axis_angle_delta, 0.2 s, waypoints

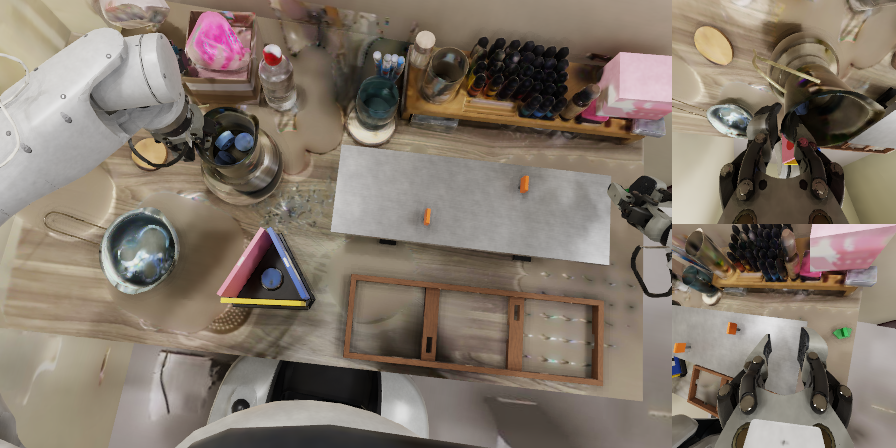R 488 -392 182, 66 35 -67, 24 -94 -25, 38. L 442 295 162, 1 -4 -100, 33 -94 4, 10. Camera 223 24 913, 17 3 -99, 18 -98 0

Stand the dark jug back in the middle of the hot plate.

right position: 0.0 0.0 0.0; gripper: 3.9
left position: 0.0 0.0 -0.3; rotation: 0.78 0.62 0.07 0.3; gripper: 0.0
